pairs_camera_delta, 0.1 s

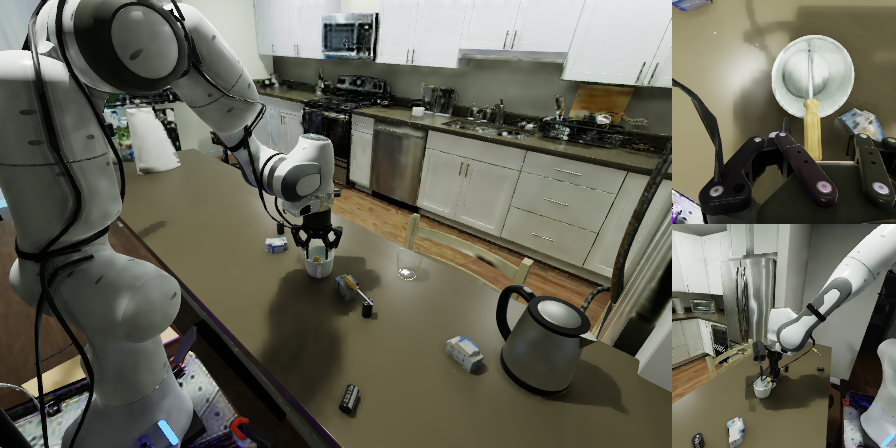R -53 88 930, -2 84 54, 100 5 -4, 51. Camera 628, 2 -87 -49

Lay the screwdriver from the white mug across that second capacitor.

position x=+0 y=+0 z=-2 rotation rx=+0.1 ry=+0.1 rz=+0.0 grip=-1
